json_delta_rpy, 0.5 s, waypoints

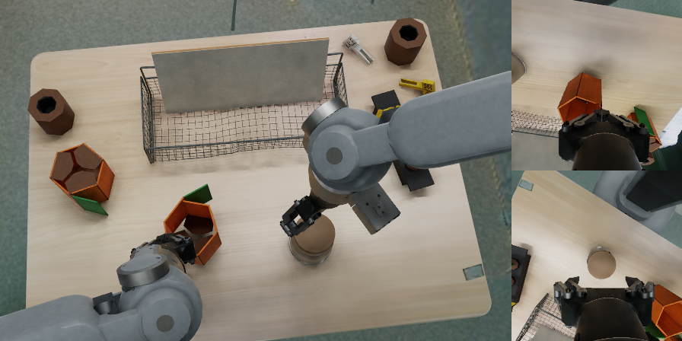R 341 -73 131, -1 7 -100, -49 87 6, 90. L 339 163 109, 49 3 -87, -11 99 -3, 2. Camera 100 46 1077, 33 -4 -94, -11 -99 0

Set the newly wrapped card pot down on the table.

{"right": {"position": {"x": -3.8, "y": 3.4, "z": -6.4}, "rotation": {"roll": -3.8, "pitch": -0.1, "yaw": 0.9}}, "left": {"position": {"x": -2.7, "y": 1.4, "z": -16.3}, "rotation": {"roll": 0.2, "pitch": 0.0, "yaw": 0.1}, "grip": 0.00}}
